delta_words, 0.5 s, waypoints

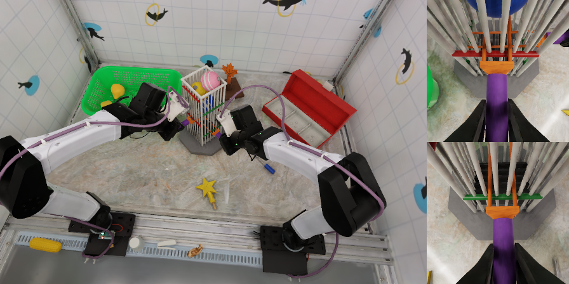R 54 722 453, -41 77 49, 77 1 64, 17. L -97 670 471, 50 76 42, 64 0 -77, 18. Camera 829, 2 85 52, 100 -2 0

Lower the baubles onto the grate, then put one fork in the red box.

R left 4 up 44 away 4 tipaway 2 tipleft 2 close 17 L left 15 near 15 tipaway 0 close 17
